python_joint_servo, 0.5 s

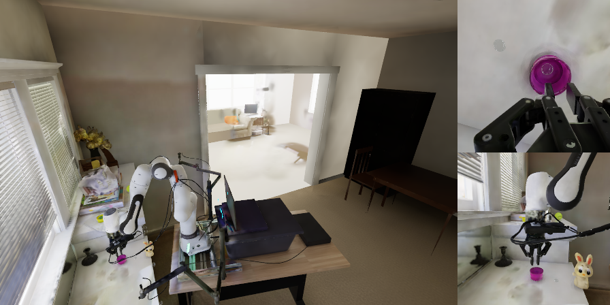R joints -17 9 22 -146 -13 156 69, 461 55 -137, 4 -2 -100, 78 63 1, 23. Camera -70 1235 1011, -16 -91 -37, -98 18 0
arm.servo_j([-0.296, 0.157, 0.392, -2.547, -0.234, 2.727, 1.209])
arm.gripper.move(0.023)

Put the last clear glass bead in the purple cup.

arm.servo_j([-0.307, -0.041, 0.414, -2.635, -0.155, 2.557, 0.731])
arm.gripper.move(0.034)
